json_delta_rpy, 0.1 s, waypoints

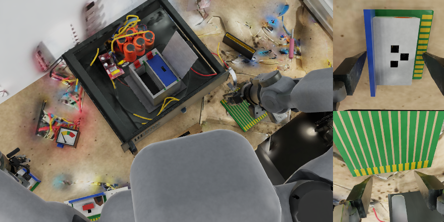R 405 -248 13, 39 20 -90, -44 90 0, 60. L 249 453 28, 0 0 -100, -65 76 1, 73. Camera 4 45 1293, 28 -5 -96, -19 -98 0

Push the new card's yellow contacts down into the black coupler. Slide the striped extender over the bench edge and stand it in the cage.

{"right": {"position": {"x": 0.0, "y": 0.5, "z": -1.1}, "rotation": {"roll": 0.3, "pitch": -0.3, "yaw": 0.8}}, "left": {"position": {"x": 2.1, "y": -0.8, "z": 0.4}, "rotation": {"roll": -0.2, "pitch": -0.1, "yaw": 0.1}, "grip": 0.84}}
